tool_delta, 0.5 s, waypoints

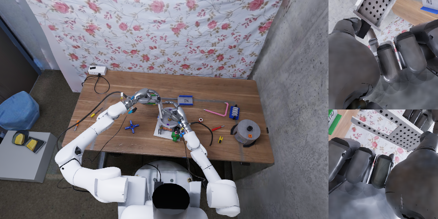R 29 1010 615, -97 -5 25, -23 -23 -95, 62, tips -66 -128 230, -64 -204 232, -21 -142 134, -1 -145 130, 17 -145 120. L -9 958 640, 90 31 -29, 22 25 94, 12, tips -72 156 213, -73 178 214, -35 150 115, -15 151 116, 7 157 113. Camera 1264, 2 86 51, 100 -2 0

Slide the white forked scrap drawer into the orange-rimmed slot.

R501499476500500500503t500500500i500500500 L500500500500500500488t500500500
